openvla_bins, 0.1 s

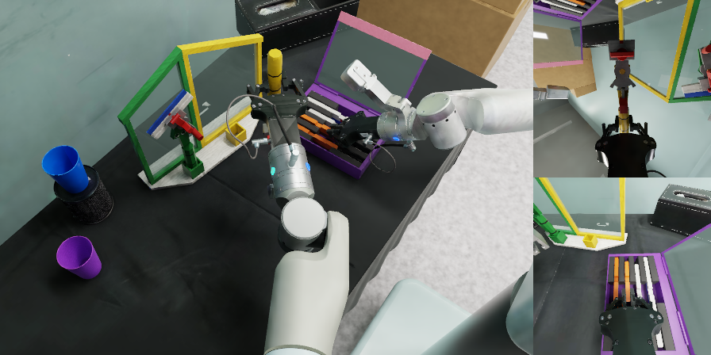R 147 -103 988, -61 -3 79, 59 -69 43, 9. L 13 -159 742, -14 -89 43, -99 12 -8, 22. Camera 840, 0 -52 -86

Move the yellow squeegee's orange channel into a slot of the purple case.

128 128 129 128 128 128 0 128 128 128 128 128 128 0
